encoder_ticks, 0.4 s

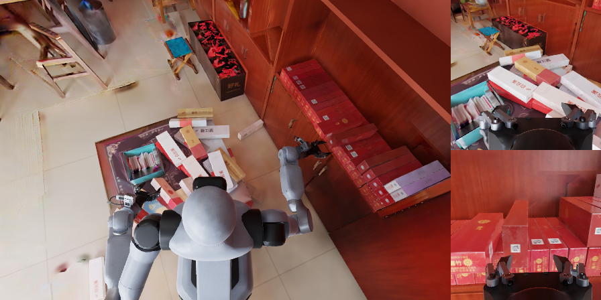R joints -46 57 24 81 48 -8 71, 513 -671 138, 27 -93 -25, -96 -28 1, 70. L joints 121 -70 -70 -136 -28 30 28, 298 322 130, 78 -24 -58, -28 -96 2, 90. Camera -168 -24 1360, 48 -3 -88, -2 -100 2
1522,2699,2323,2970,2597,1962,2855,70,3425,1257,1247,497,1732,2388,2369,90

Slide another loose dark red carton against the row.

1579,2732,2313,2910,2571,1957,2838,71,3425,1257,1247,497,1732,2388,2369,90
